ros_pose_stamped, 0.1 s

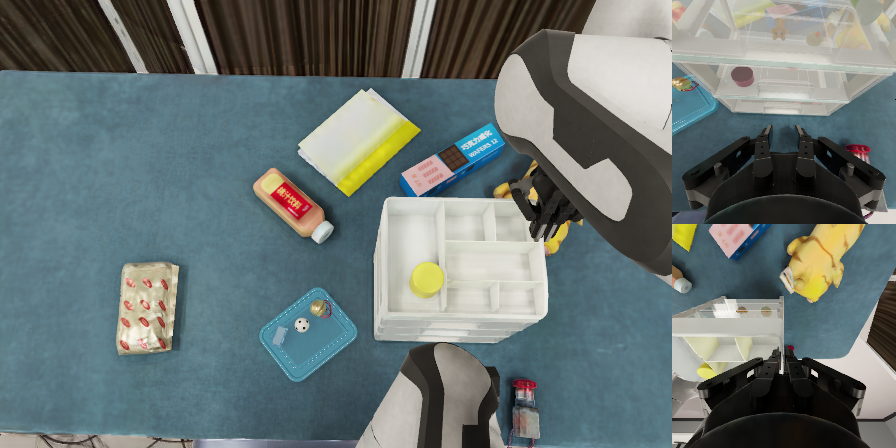R 445 -267 241, -35 -2 -94, 7 -100 0, 5. L 274 -176 44, 57 -1 -82, 8 -99 6, 36. Camera 184 -22 852, 37 4 -93, 9 -100 -1
right_pose: {position: {x: 0.4450, y: -0.2673, z: 0.2412}, orientation: {x: 0.984, y: 0.034, z: -0.177, w: 0.005}}
right_gripper: {position: 0.0050}
left_pose: {position: {x: 0.2739, y: -0.1756, z: 0.0440}, orientation: {x: 0.953, y: 0.047, z: 0.298, w: 0.019}}
left_gripper: {position: 0.0356}

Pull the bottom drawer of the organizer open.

right_pose: {position: {x: 0.4451, y: -0.2672, z: 0.2410}, orientation: {x: 0.984, y: 0.034, z: -0.177, w: 0.004}}
right_gripper: {position: 0.0000}
left_pose: {position: {x: 0.2749, y: -0.1735, z: 0.0408}, orientation: {x: 0.952, y: 0.044, z: 0.302, w: 0.016}}
left_gripper: {position: 0.0358}
